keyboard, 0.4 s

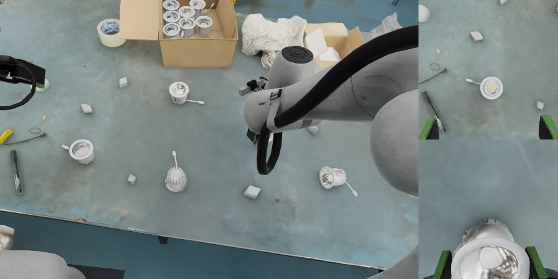R 225 803 476, 1 100 -1, 82 0 58, 66. L -328 462 375, 4 89 46, 100 -1 -7, 85. Camera 848, 6 87 49, 100 -7 0

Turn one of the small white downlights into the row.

R> f1 x40
